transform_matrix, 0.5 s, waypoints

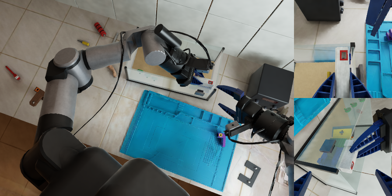R 498 -39 170, 8 88 -47, 14 46 88, 99. L 508 63 152, 30 -64 -71, -91 -42 -1, 22. Camera 127 12 1055, 21 17 -96, 64 -77 0
right matrix: -0.987 0.139 0.082 0.498 0.137 0.458 0.878 -0.039 0.084 0.878 -0.471 0.170; gripper: 0.099
left matrix: 0.292 -0.909 0.299 0.508 -0.649 -0.418 -0.636 0.063 0.702 -0.008 -0.712 0.152; gripper: 0.022

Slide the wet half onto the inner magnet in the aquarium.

right matrix: -0.987 0.138 0.081 0.498 0.136 0.459 0.878 -0.039 0.084 0.878 -0.472 0.170
left matrix: 0.290 -0.908 0.301 0.509 -0.647 -0.418 -0.638 0.061 0.706 -0.010 -0.709 0.151; gripper: 0.000
